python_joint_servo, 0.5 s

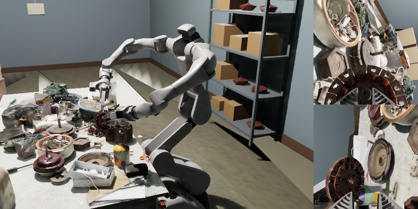R joints 9 -73 -103 -102 145 -32 10, 409 -52 215, 36 85 -39, 1 -42 -91, 31. L joints -25 68 124 -84 -138 36 -28, 459 148 209, 42 -81 -40, -6 -46 88, 14. Base. Camera 918 1633 859, -44 -83 -34, -89 46 0
right.servo_j([0.151, -1.277, -1.791, -1.780, 2.523, -0.551, 0.172])
right.gripper.move(0.031)
left.servo_j([-0.435, 1.195, 2.162, -1.462, -2.411, 0.622, -0.490])
left.gripper.move(0.014)
base.move(0.000, 0.000, 0.000)

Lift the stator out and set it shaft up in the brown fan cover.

right.servo_j([0.337, -1.150, -1.764, -1.642, 2.348, -0.918, -0.215])
right.gripper.move(0.021)
left.servo_j([-0.529, 1.174, 2.123, -1.577, -2.270, 0.554, -0.082])
left.gripper.move(0.000)
